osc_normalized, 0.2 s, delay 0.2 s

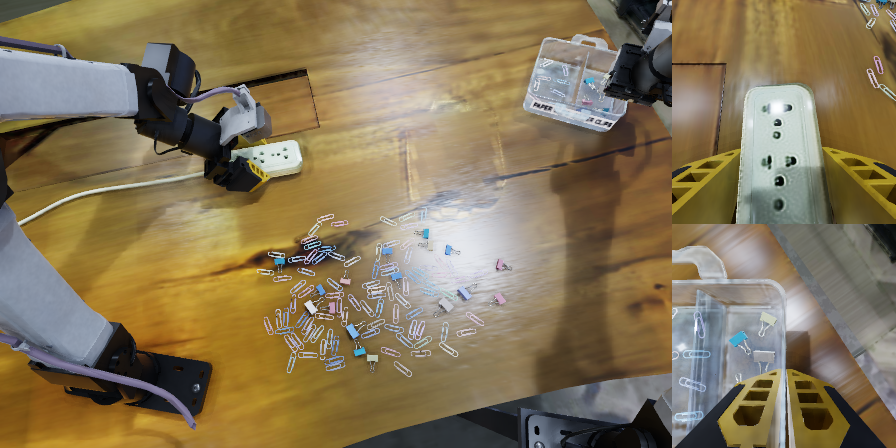R 545 -373 37, 41 -12 -91, -26 -97 1, 2. L 361 212 21, 14 -65 -75, -95 -30 9, 62. Camera 48 -1 563, 36 12 -92, 15 -99 -7

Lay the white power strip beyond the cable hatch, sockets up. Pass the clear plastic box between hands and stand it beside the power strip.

[-0.030, 0.122, 0.110, 0.001, -0.042, 0.131, 1.00, 0.047, 0.149, 0.011, -0.001, -0.006, 0.125, 0.56]
